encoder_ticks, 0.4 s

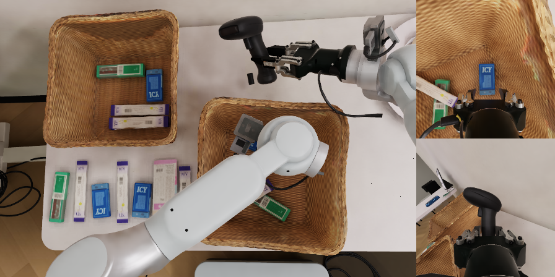R joints 9 72 -71 29 95 -15 -52, 721 10 181, 29 87 -40, 71 -48 -52, 35. L joints 4 -82 47 -64 -149 -28 -78, 536 -17 49, 10 1 -100, 89 -44 9, 58. Camera 433 45 905, 15 10 -98, 0 -99 -10
2148,2869,1246,2381,3132,1872,1458,35,2089,1115,2581,1322,351,1729,1163,58

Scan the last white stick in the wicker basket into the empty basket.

2148,2869,1246,2381,3132,1872,1458,0,2084,1093,2570,1393,331,1769,1156,59
